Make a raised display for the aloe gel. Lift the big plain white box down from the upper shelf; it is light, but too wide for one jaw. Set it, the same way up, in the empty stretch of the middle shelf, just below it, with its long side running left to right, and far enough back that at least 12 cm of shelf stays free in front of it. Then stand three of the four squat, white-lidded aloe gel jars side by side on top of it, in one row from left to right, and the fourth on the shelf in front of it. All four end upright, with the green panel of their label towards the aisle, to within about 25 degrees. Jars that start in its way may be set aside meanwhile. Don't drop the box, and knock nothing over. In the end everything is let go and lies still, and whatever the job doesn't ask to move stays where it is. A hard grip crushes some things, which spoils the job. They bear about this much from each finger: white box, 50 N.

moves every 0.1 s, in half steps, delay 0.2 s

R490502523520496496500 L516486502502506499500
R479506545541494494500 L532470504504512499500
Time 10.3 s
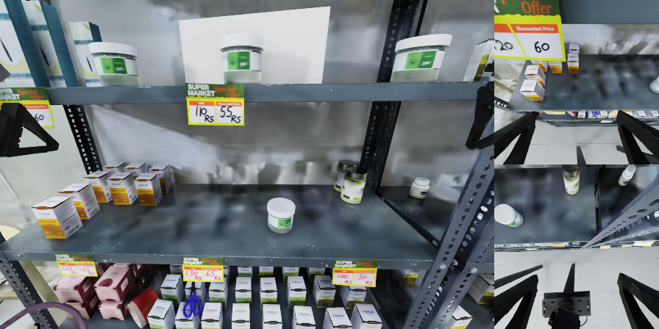C522 R591524312506586551600497492090 L411525327507554584600499493090

R444536563559480496500 L572432512513534499500
R414548575572468497500 L599396516520548501500
R396560595572460502500 L621374518525560499500
R393552616569460505500 L628368518528562495500
R394542633563464512500 L631376527527562491500
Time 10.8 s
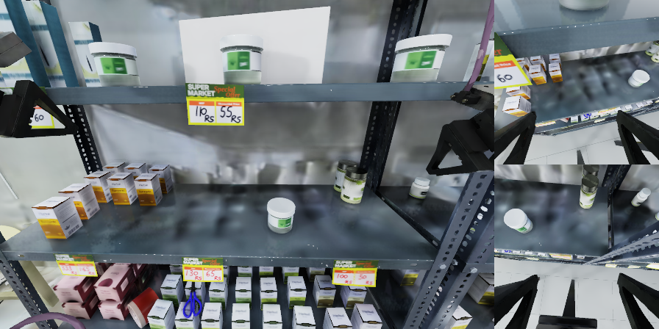C522 R577540319495571571599496511090 L428513330532549581593501463090

R389530637562468514500 L638382533525562488500
R390518628561472519500 L646394543520562486500
R389514620560474521500 L651402549517558484500
R397506604556478523500 L652414551515554483500
R400496594557480525500 L650420548514550481500
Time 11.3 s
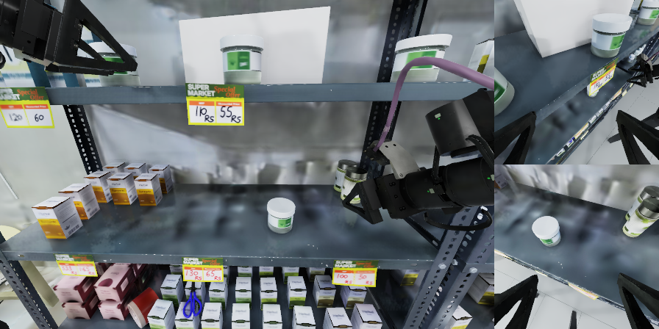C522 R555562338471555578593497537090 L460495336570539560565502424090

R405496579553482524500 L617436535510538483500
R407498569549482526500 L584444520511528485500
R427522549531486518500 L540454503511514489500
R445542530514488509500 L517464493508506493500
R466514518512494508500 L505470491506504493500
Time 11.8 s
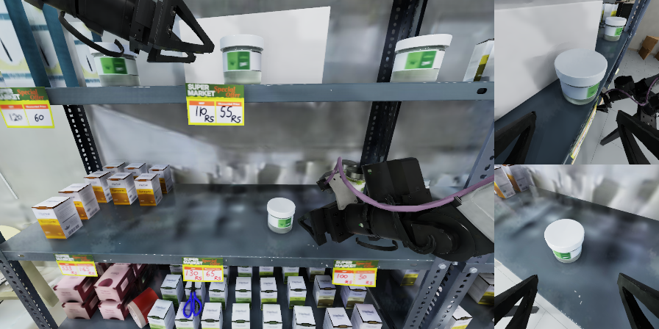C522 R538580349457544578587499549090 L483490346584536542545499411090

R477490513512496508500 L501474493504502494500
R486470512514498509500 L501474493504502494500
R489474511511498506500 L501476493504502494500
R491482506507498506500 L501476493505502496500
R491488504504498505500 L501476493505502496500
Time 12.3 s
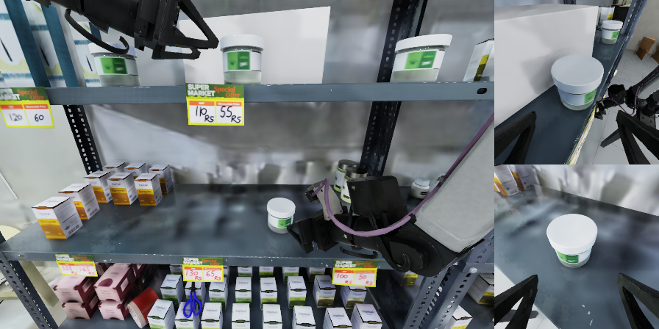C522 R535583351454541579586499551090 L484489345584535541544499410090

R493490503 L502478495505502496500
R494494500 L502488495
R496498500 L501496497
hold
hold
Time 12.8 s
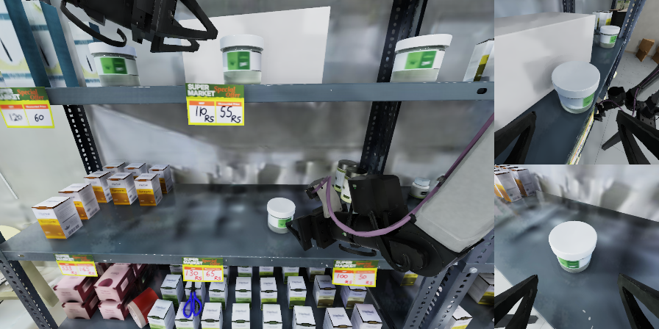C522 R534582352453539579586499551090 L484487345585533541544500410090

hold
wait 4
R485508527502502499500 L520502524504494499500
R472516554504504500500 L542504546507488497500
R458526577504504499500 L567518559506488498500
R453526588504506500500 L579534568501488502500
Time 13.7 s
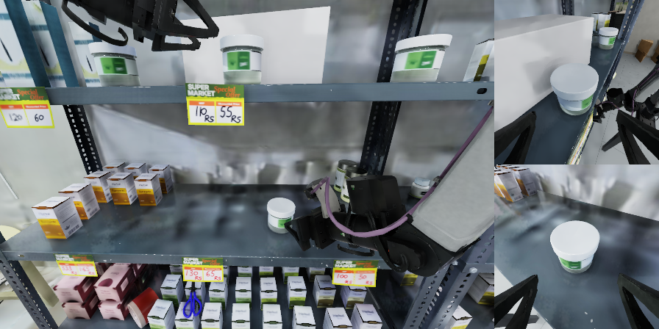C522 R531585354452540578585500553090 L487485345586530542543502410090

R459518576504504500500 L571542558497490503500
R466516561 L557538546497494503500
R483510537 L535520529498496501500
R491506525 L522508517
R500502515 L511504511500498500500
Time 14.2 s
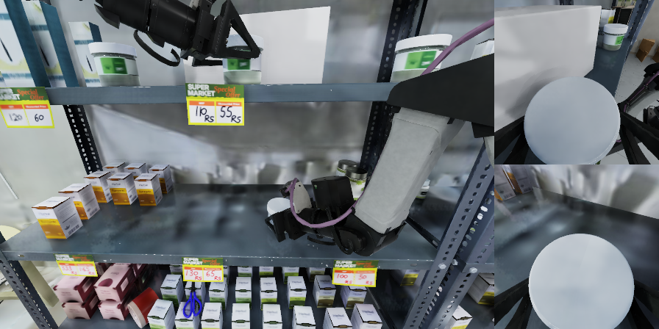C522 R522590367451540578585500553090 L501492353585533541543500410090

R503498512 L505502507
R505500507500504500460 L501504508501498502460
R504500505500504500460 L501504508499498503460
R506512500494502496460 L499516507495496504460
R509522496491504493460 L494524507490496508460
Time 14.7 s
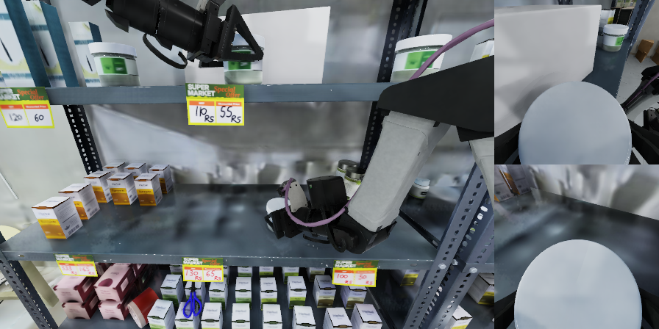C522 R522590369452539579585500552074 L502492353586532540543500410075

R520486507496512495460 L492490507498490505460
R528448517501522497490 L490458508503486501490
R536428481505546502490 L487438462510486494490
R536410449514566507490 L486420415518490486490
R513422430517554510490 L482454374520496481490
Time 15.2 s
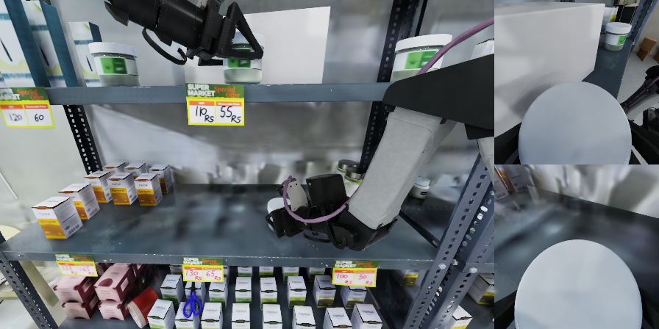C522 R524589368459543581589499546074 L502490353584534543546500411075

R504444440518540512490 L473482358521500477490
R512462476513526510490 L474540392519498477490
R514466499512516508490 L487574434517496478490
R511456511514510509490 L500600478516494481490
R508454514514508509490 L508608499516496481490
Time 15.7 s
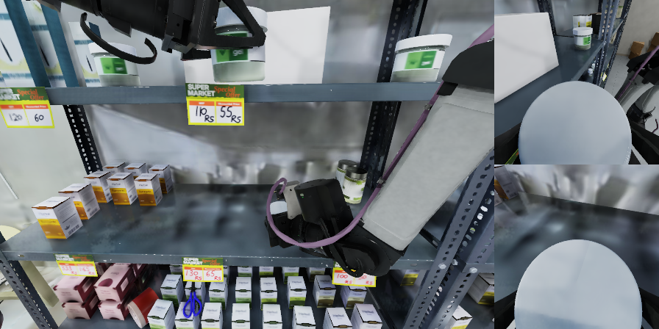C522 R522585355472541587595499531074 L500497323589527537537503407075

R508454514514508509490 L507598519521494477490
R507454512514508509490 L506584530526494473490
R507454512514508509490 L504572548529494471490
R507454512514506509490 L503564566531492470490
R504458511512506508490 L503562587531492475490
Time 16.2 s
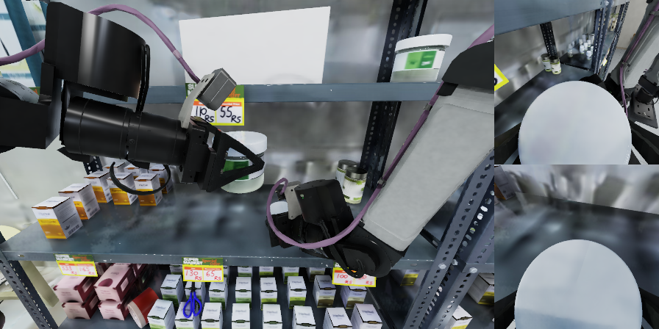C522 R522584355473540587595499530074 L500534323588530537538503408075

R504468509509504507490 L503566598528494478490
R502484506506502504490 L498562608527494481490
R501496504 L495560616525494481490
R500504500 L491560613522494485490
R502506499 L490562610518492486490
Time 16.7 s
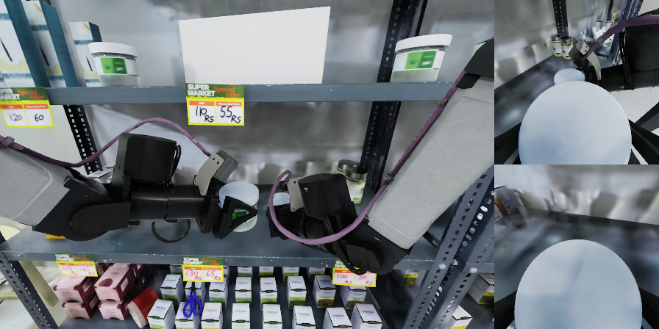C522 R522578356473533590596501528074 L498564343584532544546502411075

R505520496493500494490 L491550581510494492490
R509532490487500490490 L493536559505496496490
R507532491487500490490 L499496535509498494490
R507530491490500491490 L503478523512500493490
R506522493491500493490 L504472516514502492490
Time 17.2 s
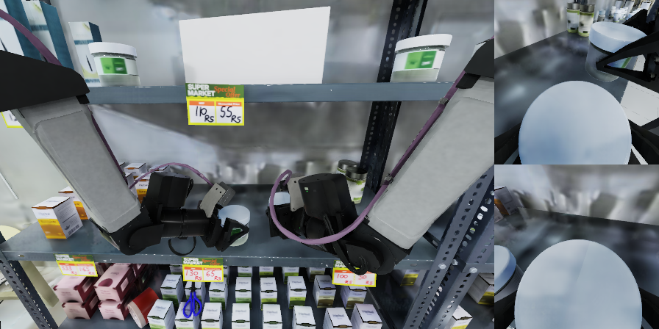C522 R522579356474535590596500528074 L494584356580538547552497414075

R504518494493500494490 L503472514512502493490
R503518497493500494490 L501474514512500493490
R503514497494500496490 L501476514513500495490
R501512497496500495490 L501480513511500496490
R501508497 L500486511507500497490
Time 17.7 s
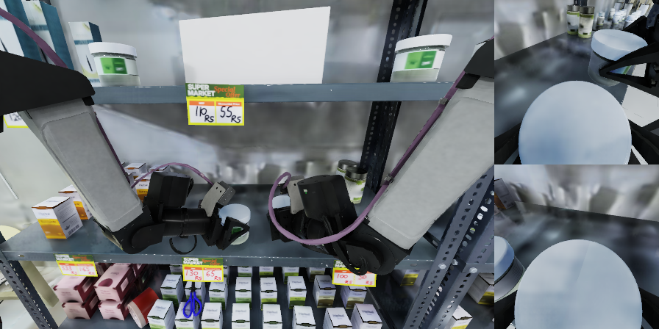C522 R523581355474537589596499528074 L495583356581536547551498414075

R500506500 L500494504
hold
hold
L499504498
L499504498
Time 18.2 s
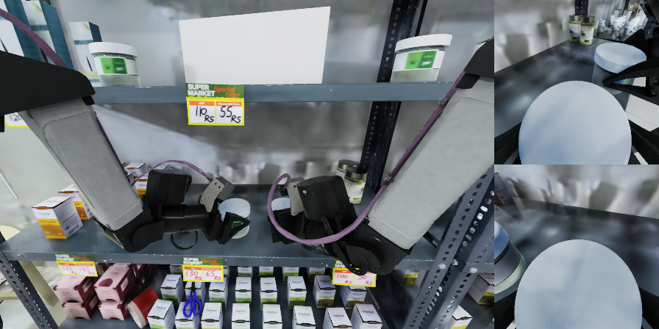C522 R523582355475539589596498528074 L495580358581532548551500414075

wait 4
R498496501
R498496501
R495498504507500506490 L500510500502500499490
R492500507511500511490 L500518500506500498490
R493518505510500509490 L497530499
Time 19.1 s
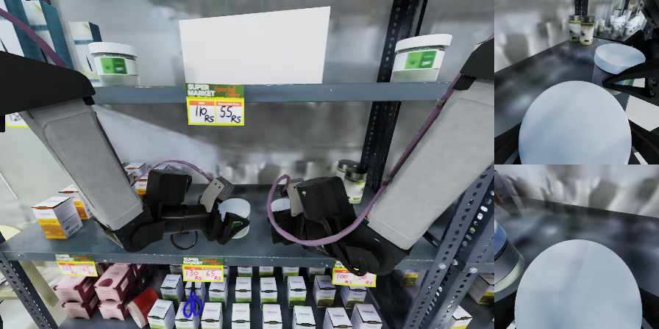C522 R523583355475539589596498528074 L495581358581532548551500414075

R497528499507500506490 L495534498504500499490
R502526495503500503490 L494524496
R505522491500500500490 L494516496502500499490
R503512492498498501490 L496506495
R503510490 L496500495
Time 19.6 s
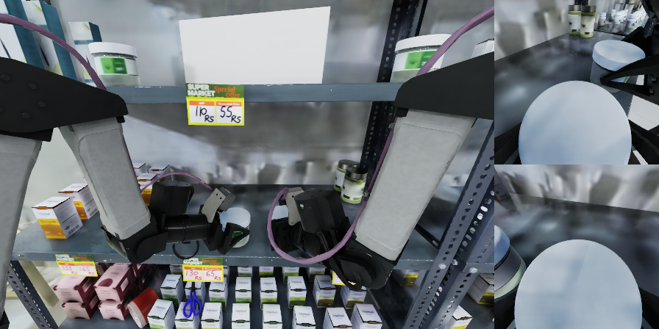C522 R523589356475538589596499527074 L495588358581534548551500414075

R507512491496500500516 L495504493500500500516
R508516488495502498516 L496508489498502501516
R525510455491504495515 L467508466490504502515
R542508421486506491500 L437514439481504506500
R557486378481508495500 L399496413465496503500
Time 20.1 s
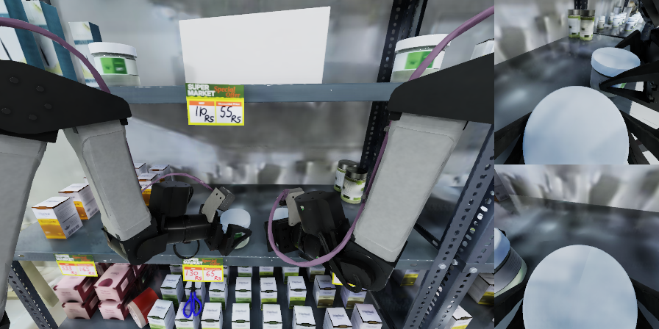C522 R523589356476536590597499526088 L495586358582531548550501413090

R562464359478510500500 L383470400454488499500
R556434383478514520500 L399444409449478490500
R554426409473518530500 L418442419441468487500
R551420434467520537500 L439442423434466481500
R541420441459516538500 L441448422428464481500
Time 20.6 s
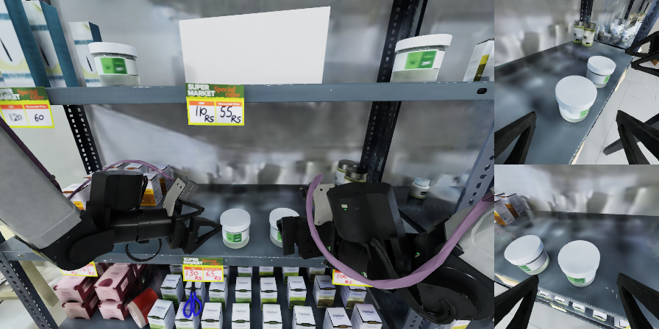C522 R529567337473529592596516523088 L477568346581527552556490418090

R531404449457512543496 L441442429425462478500
R528398452455510544500 L445426438425462478500
R529400454451506545490 L450410449424462477494
R532400455450506548493 L454404456423464475494
R531396460451504550489 L460404471419464474490
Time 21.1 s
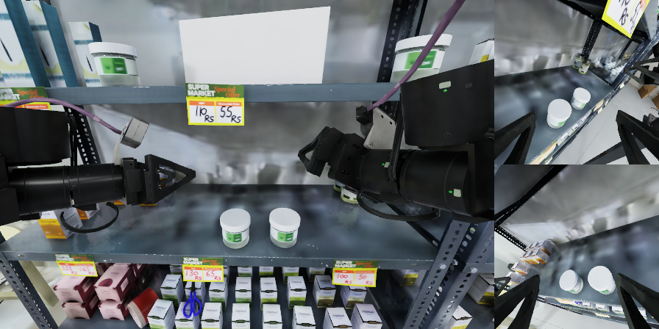C522 R533529331469523592582556514082 L468533334578516561562462431088

R526392462450502552492 L461400479418466472494
R520388492453502555488 L468394502419468470491
R512388519455504559492 L476392520421470469494
R506402564460504561488 L478402558425468468490
R499410595464500562492 L482410585430468465493
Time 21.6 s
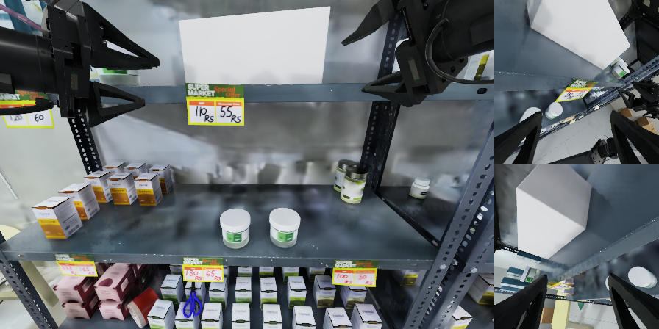C522 R541490330467519592550586500064 L464496332573517567557430456073

R498432626471496561493 L484426612437470465491
R491444639477488561500 L489434623442474463494
R486482648476480559500 L490440636448480456491
R487502650478474558500 L493446645453484452494
R489526612480476547500 L498464647455490447500
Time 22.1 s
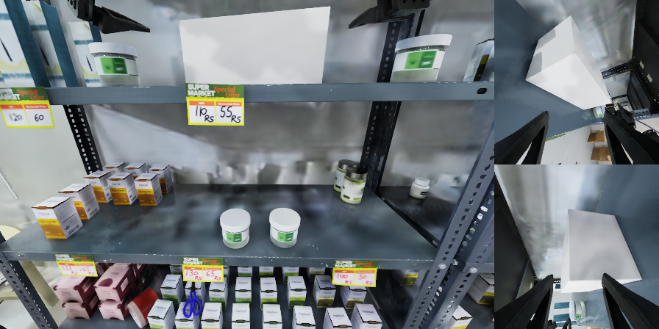C522 R545471360469517593514598487054 L462471358564520574543410487058

R493542578481480533500 L510482653456498444500
R492540529483488517500 L522546646444506447500
R498532505486494508500 L532592640438512452500
R496528495486496503500 L527612595442512469500
R496528495487496501500 L520600555457508485500
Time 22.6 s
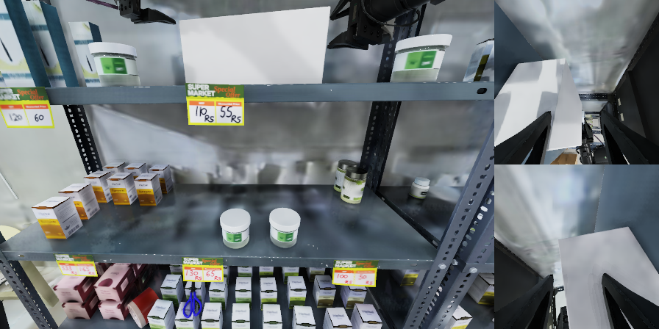C522 R547475378462517591496598480054 L464468390568516572513401509056

R496528495487496501500 L509556516475504493500
R496528495487496501500 L501526497486502497500
R494528496487496501500 L498516494488500498500
R494528496487496501500 L496514495489498500500
R496528495489496500500 L496514495489498500500
